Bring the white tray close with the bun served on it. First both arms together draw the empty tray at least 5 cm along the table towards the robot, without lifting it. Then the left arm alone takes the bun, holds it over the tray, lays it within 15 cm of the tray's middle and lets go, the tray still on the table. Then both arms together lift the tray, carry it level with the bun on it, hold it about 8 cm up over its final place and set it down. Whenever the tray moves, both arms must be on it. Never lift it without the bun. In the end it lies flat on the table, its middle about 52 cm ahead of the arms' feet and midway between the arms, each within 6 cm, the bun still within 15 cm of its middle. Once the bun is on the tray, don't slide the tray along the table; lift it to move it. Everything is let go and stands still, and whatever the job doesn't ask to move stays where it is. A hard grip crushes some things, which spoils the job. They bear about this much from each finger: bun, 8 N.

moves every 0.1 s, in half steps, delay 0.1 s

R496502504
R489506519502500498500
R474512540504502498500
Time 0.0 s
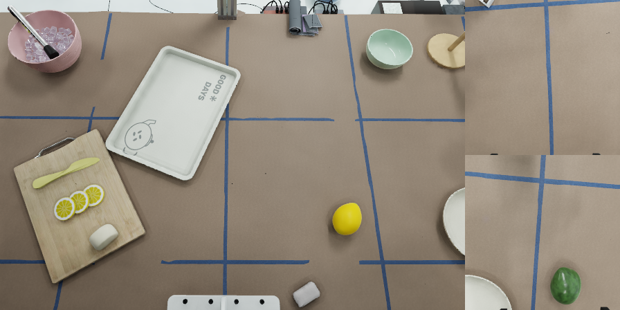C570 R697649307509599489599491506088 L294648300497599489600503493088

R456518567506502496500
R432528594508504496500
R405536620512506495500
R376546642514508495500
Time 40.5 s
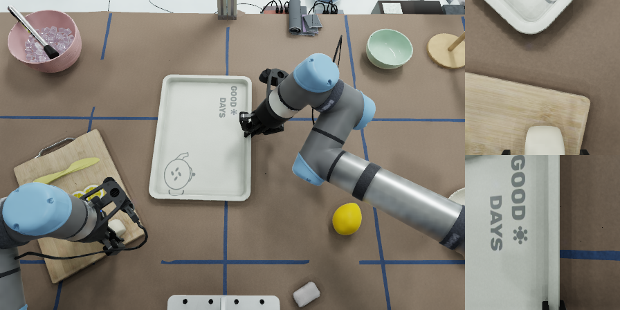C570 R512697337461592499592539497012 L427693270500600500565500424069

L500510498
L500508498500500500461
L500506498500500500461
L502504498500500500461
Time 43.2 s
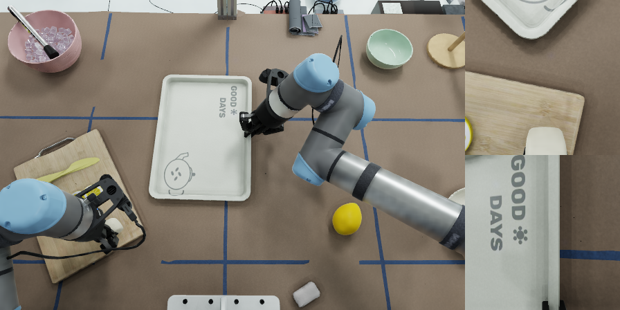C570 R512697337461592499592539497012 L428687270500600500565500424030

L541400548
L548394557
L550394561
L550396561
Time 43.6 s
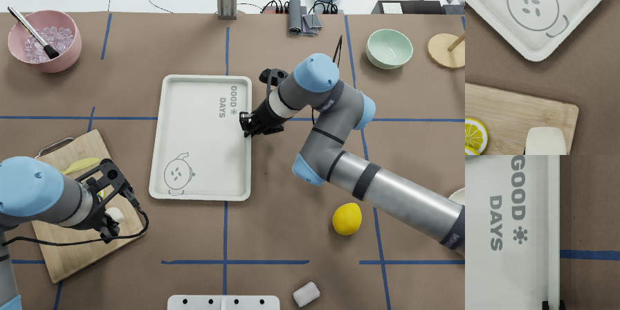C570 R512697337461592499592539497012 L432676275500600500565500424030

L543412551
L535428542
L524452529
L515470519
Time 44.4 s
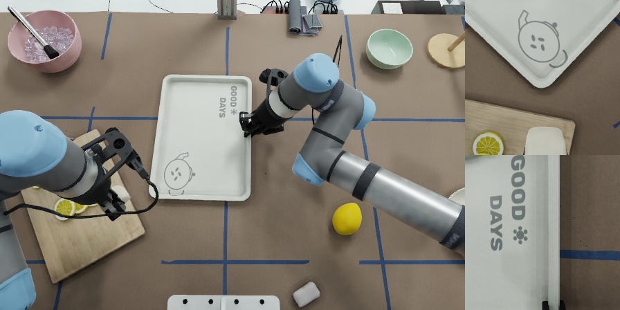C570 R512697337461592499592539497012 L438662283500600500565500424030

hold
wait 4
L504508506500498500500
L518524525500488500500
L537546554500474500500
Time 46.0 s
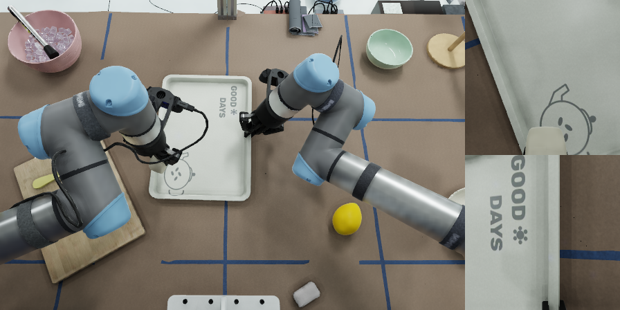C570 R512697337461592499592539497012 L458681315500600500594500465030

L573536646500434500500
L553524609500450500500
L534512572500468500500
L521506543500482500500
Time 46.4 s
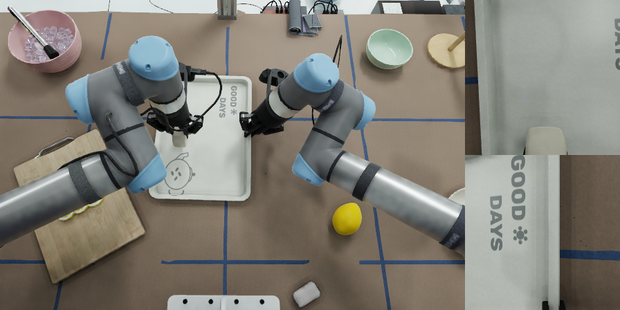C570 R512697337461592499592539497012 L468687334500600500600500495030

L511502523500490500500
L505500512
L502500506
hold
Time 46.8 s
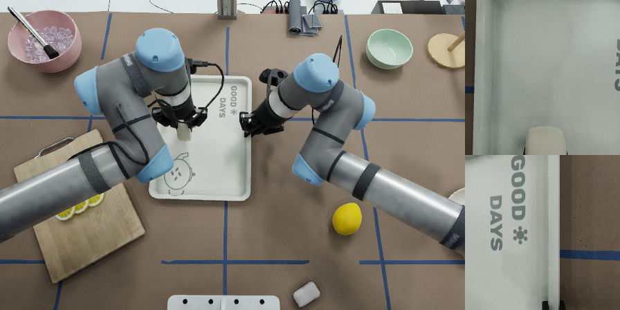C570 R512697337461592499592539497012 L469687336500600500600500499030

hold
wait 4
L500508500
L500516500
L500522500
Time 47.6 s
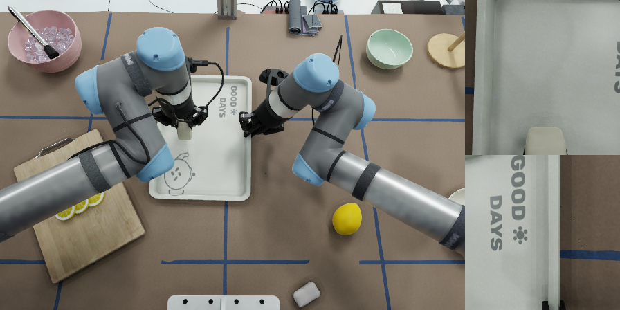C570 R512697337461592499592539497012 L470688337500600500600500500030

L500520498
L502522498
L504522496
L502522496
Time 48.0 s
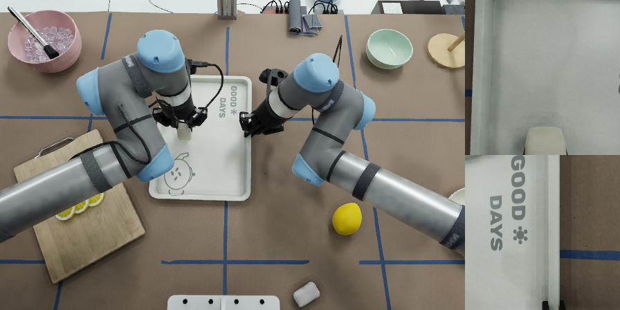C570 R512697337461592499592539497012 L469690337500600500600500500030

L504522496
L502520496
L502520496
L502518496
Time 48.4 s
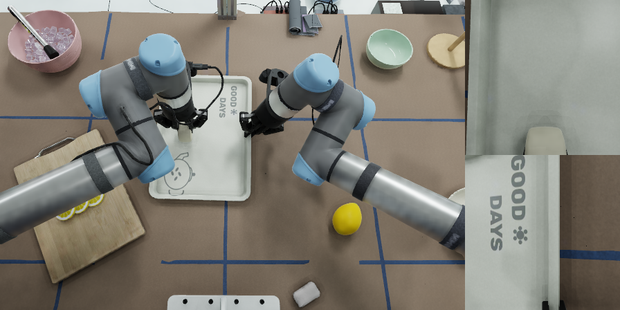C570 R512697337461592499592539497012 L469692337500600500600500500030

L502518496
L502516496
L504514496
L504512496
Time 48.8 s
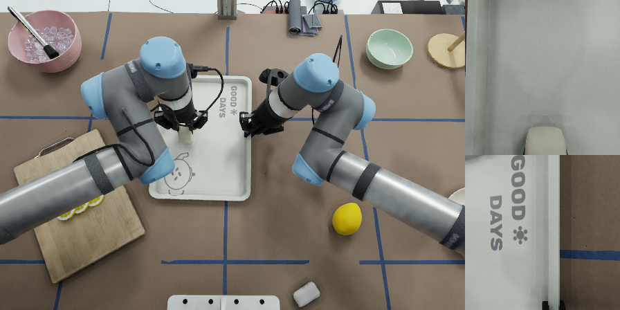C570 R512697337461592499592539497012 L469694337500600500600500500030

L504512496
L502512496
L502512496
L502512496
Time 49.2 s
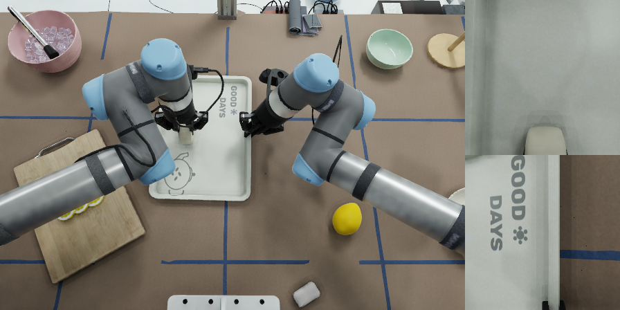C570 R512697337461592499592539497012 L469695337500600500600500500030

L502510496
L502510496
L502510498
L502510498
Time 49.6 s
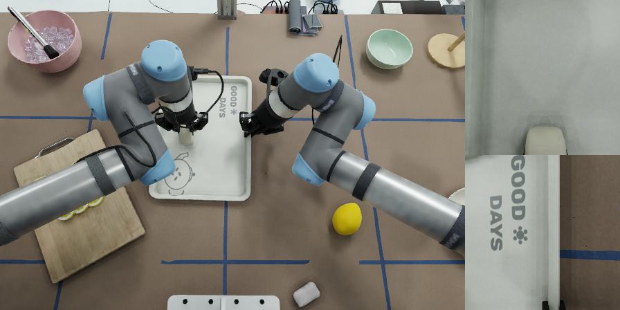C570 R512697337461592499592539497012 L469696337500600500600500500030

L504512496
L504510496
L504508496500502500528
L502506496500502500528
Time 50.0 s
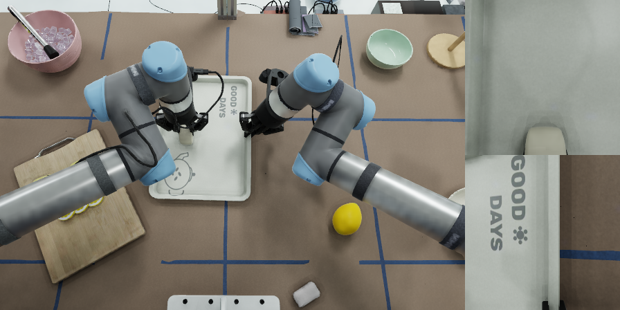C570 R512697337461592499592539497012 L469697338500600500600500500030

L502504496500502500528
L502504496500500500528
L502504496500500500520
L502504496500500500505
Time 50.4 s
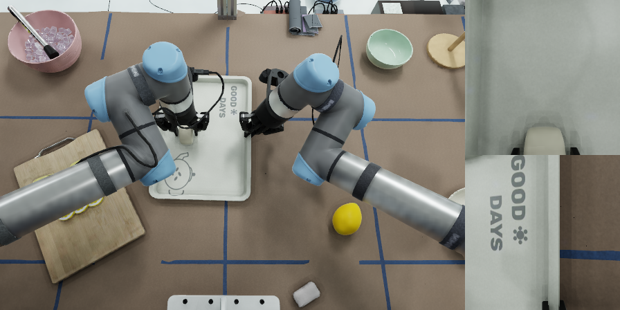C570 R512697337461592499592539497012 L470697337500600500600500499058

L500502496
hold
hold
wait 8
L500488502
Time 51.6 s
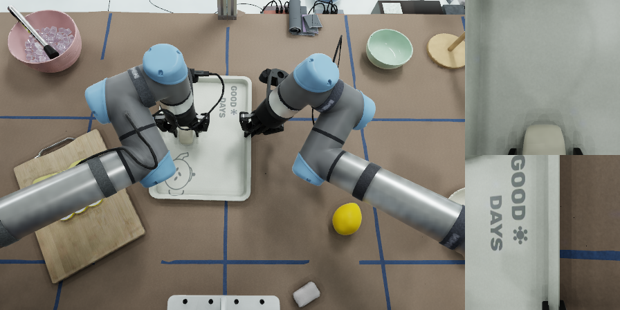C570 R512697337461592499592539497012 L470697337500600500600500499057

L500478502
L500448502
L496424502
L482408503
L468398502
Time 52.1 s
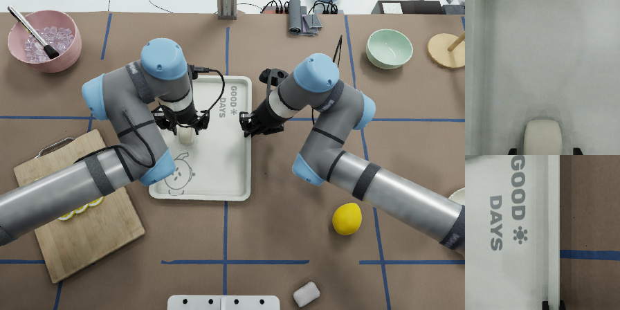C570 R512697337461592499592539497012 L470691337500600500600500499057

L462412502
L462426502
L472450502500500500470
L482468501498500500470
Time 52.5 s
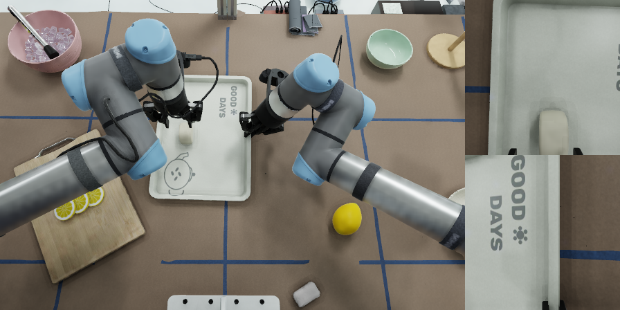C570 R512697337461592499592539497012 L466682337500600500600500499057

L490482501498500500470
L494492500
L496496502500500500477
L498498502500500500492
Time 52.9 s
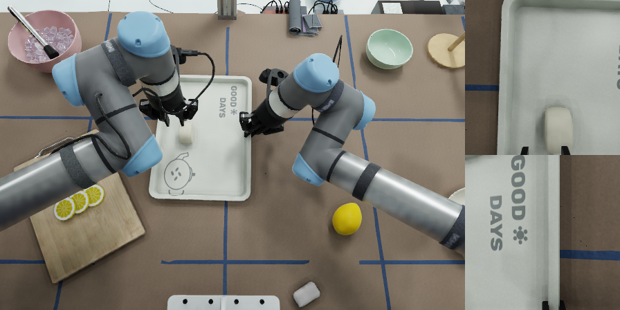C570 R512697337461592499592539497012 L464679337500600499600500499031

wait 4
L500502502
L496510504502500494500
L491520509501498486500
L483532513503498478500
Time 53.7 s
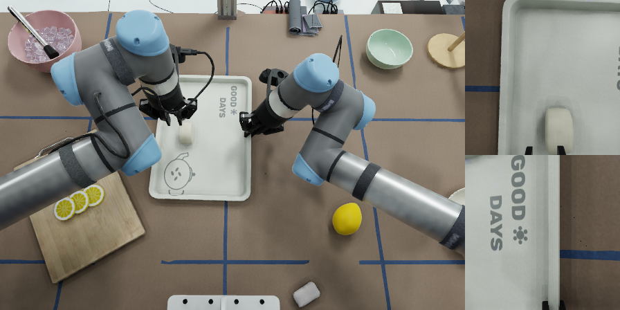C570 R512697337461592499592539497012 L464679337501600500600499499027

L473540516502496470500
L465542514502498464500
L455542511502498460500
L444538505499500458500
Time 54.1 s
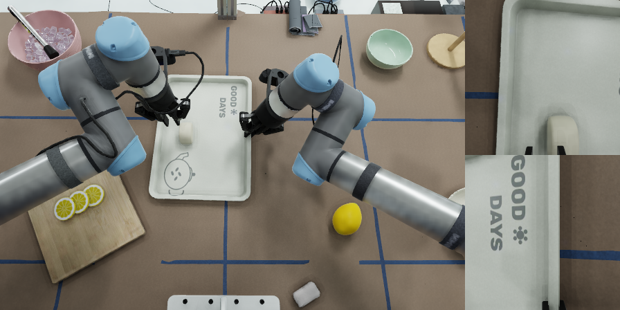C570 R512697337461592499592539497012 L462683339512599501599488500027

L436532496499500458500
L429526488498502460500
L431520482498502464500
L437514482498502470500
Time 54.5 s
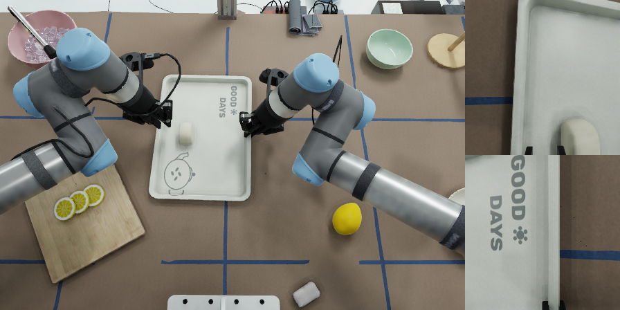C570 R512697337461592499592539497012 L455687339529596501596471500027

L449508483499502478500
L465504488499502486500
L479502491500502492500
L490502495
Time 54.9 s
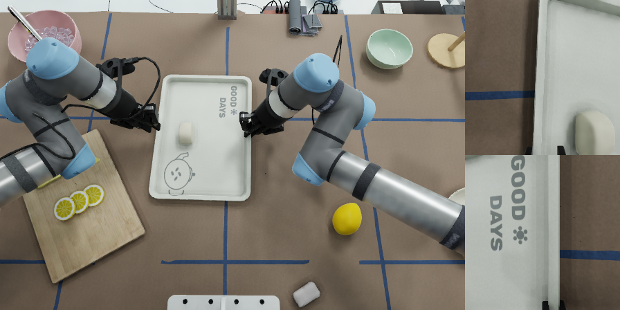C570 R512697337461592499592539497012 L448688337540592500592460499027

L494502498
hold
hold
hold
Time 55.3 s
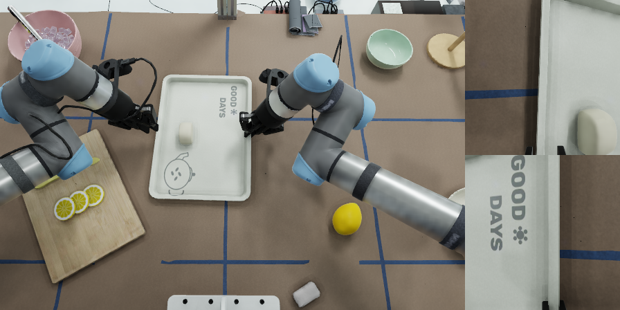C570 R512697337461592499592539497012 L447688337540591500591460499027

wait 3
L502506502
L504512506500502498500
L507518510500504498500
L509516509
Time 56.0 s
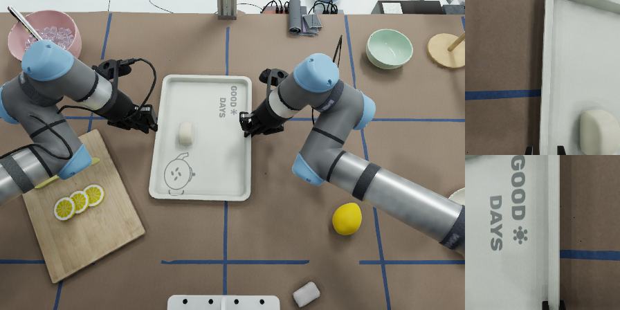C570 R512697337461592499592539497012 L447689337540591499591460499027

L508516508
L508516508500504500500
L510516505
L510518505500504500500
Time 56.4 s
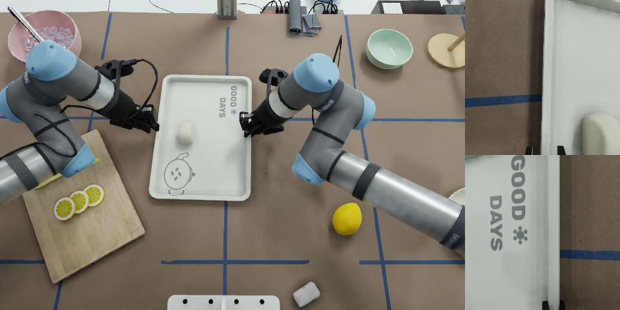C570 R512697337461592499592539497012 L447692339541591499591459498027

L510516503
L510514501500504498500
L510514499
L510512497
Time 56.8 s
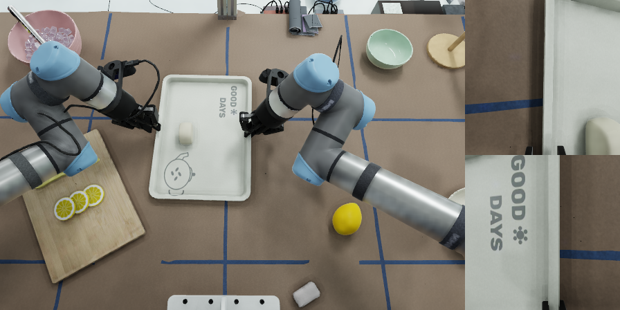C570 R512697337461592499592539497012 L448693340541591498591459497027

L510512497
L512510497
L510510497
L510510497
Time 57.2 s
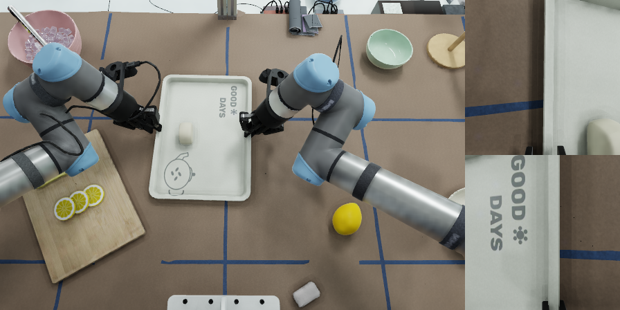C570 R512697337461592499592539497012 L448695340541591498591459496027

L510510497
L510506497
L510506497
L510506497
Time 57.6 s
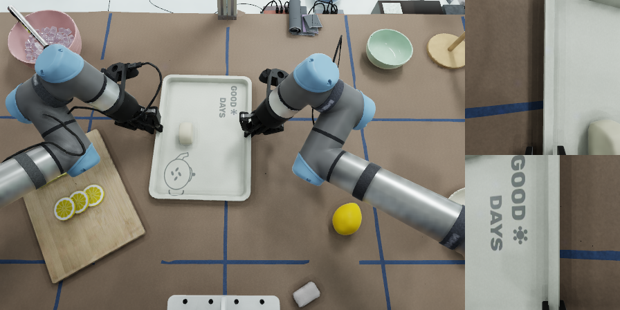C570 R512697337461592499592539497012 L449696340541591498591459496027

L508508498
L508508498
L508508498
L510508497
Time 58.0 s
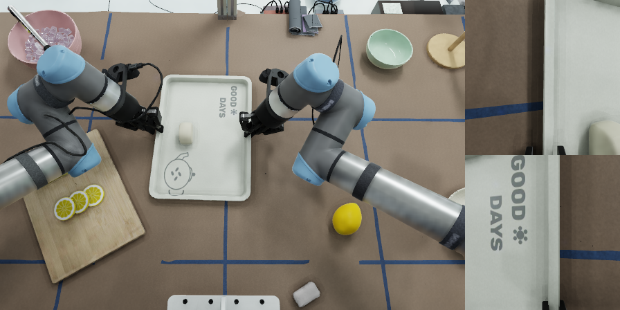C570 R512697337461592499592539497012 L449696340541591498591459496027

L510508497
L510508497
L508506496
L508504496
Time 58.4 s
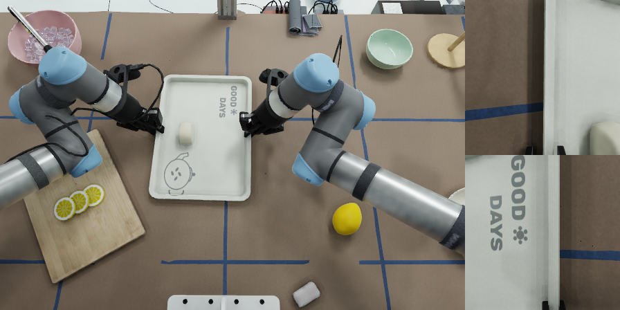C570 R512697337461592499592539497012 L450697340541591498591459496027

L508502496
L506502498
L506500498
L506500498
L504500498
hold
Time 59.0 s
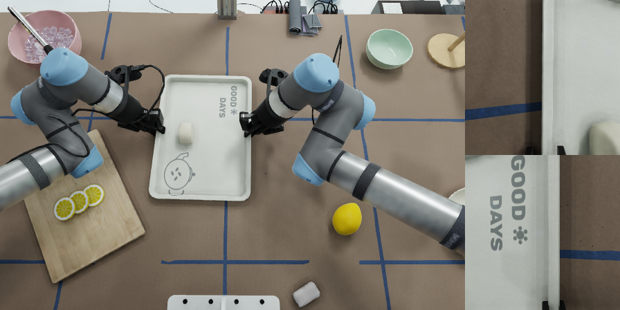C570 R512697337461592499592539497012 L450698339541591498591459496027

hold
hold
hold
L500500500500500500474
L500500500500500500474
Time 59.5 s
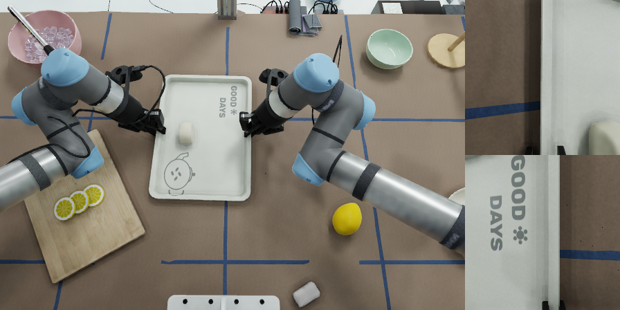C570 R512697337461592499592539497012 L450698339541591498591459496027

L500500500500500500474
hold
L500500500500500500481
L500500500500500500490
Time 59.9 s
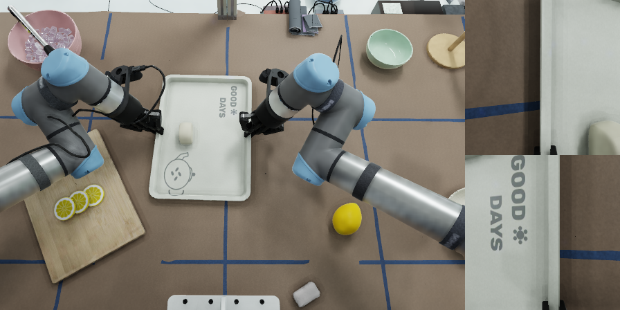C570 R512697337461592499592539497012 L451698339541591498591458496011

L500500500500500500490
L500500500500500500490
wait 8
R502490500 L500490500
R502480500 L500480500
R502468500502500502490 L500468500
R500460500504500504490 L500458502
R504452498 L504450500
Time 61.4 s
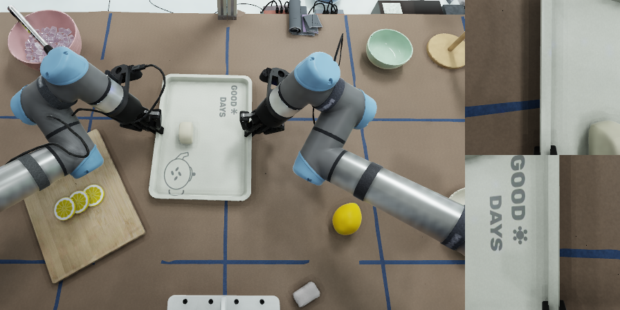C570 R512696337461592500592539497012 L451696339541591498591459496011

R510446497 L508446500
R516440495 L514440497
R522436493 L520436495
R527436490500502502490 L526436492
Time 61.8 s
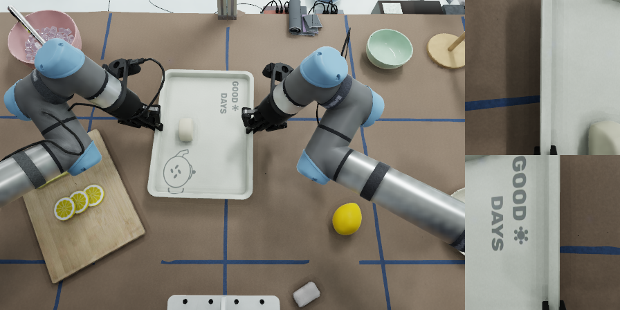C570 R513690337460592501592540497012 L452690339541591498591459496011

R531436488 L530436492500502500490
R537440486 L537440490
R543444483 L543444487
R541458485 L541458487
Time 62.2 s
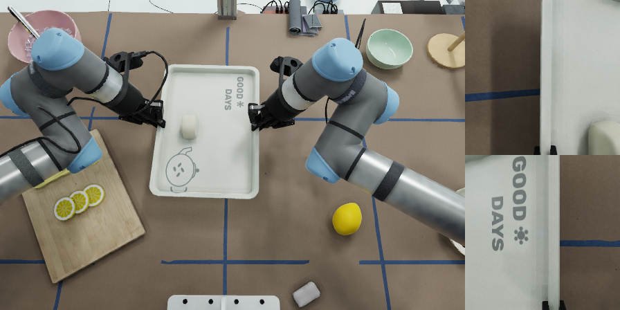C570 R517682335459591501591541496012 L456682337541591498591459496011

R537470486 L535470490
R531482488 L529482490
R525490490 L526488492
R522492493 L522492493
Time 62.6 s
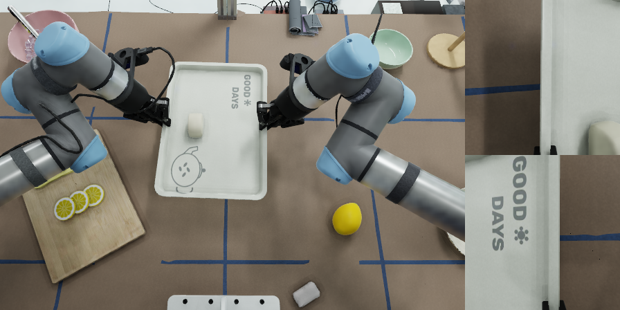C570 R521678333459591501591541496012 L460678336541591497591459495011

R520494493 L520494495
R518496495 L518496495
R516496495 L516496495
R512498495 L512496497
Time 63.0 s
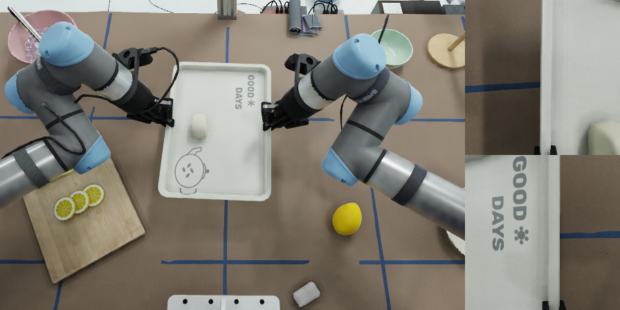C570 R523678333459591501591541496012 L462678335541591497591459495011

R512498495 L510498497
R510498497 L510498497
R510498497 L510498497
R510498497 L510498497
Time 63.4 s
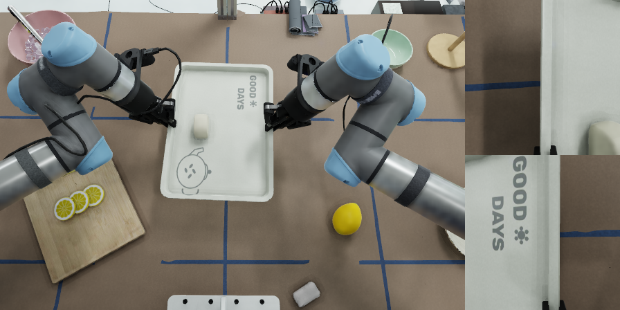C570 R525677332459591501591541496012 L463678335541591497591459495011

R510498497 L510498497
R510500497 L510498497
R510500497 L508500498
R510500495 L508500498
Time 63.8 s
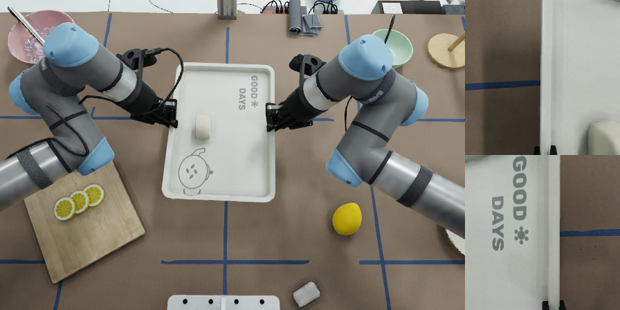C570 R525677332459591501591541496012 L464678335541591497591459495011

R510498495 L508500498
R508498496 L508498498
R508498498 L508498500
R508498498 L506498500
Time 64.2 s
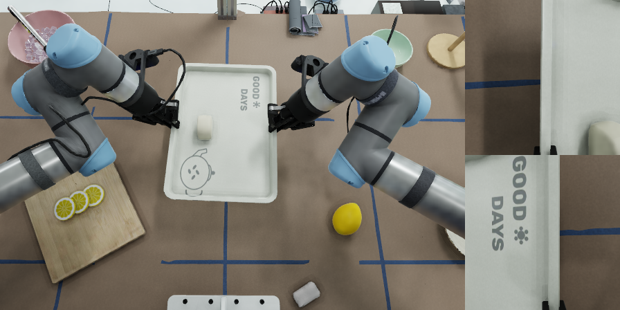C570 R527677332459591501591541496012 L465678334541591498591459495011

R506498498 L506498500
R506498498
R504498498
hold
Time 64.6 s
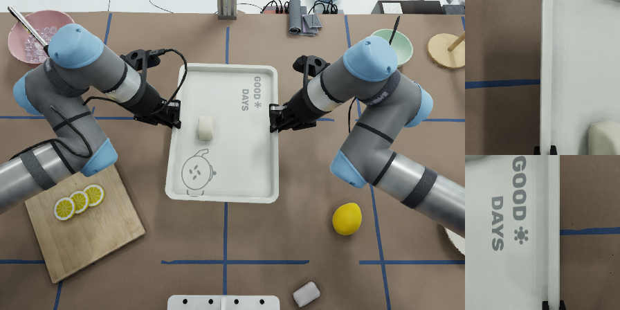C570 R527677332459591501591541496012 L466678334541591498591459495011

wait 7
R498508500 L498510500
R498518500 L498518500
R498530500 L498530500
R498540500 L498540500
R498536500 L498536500
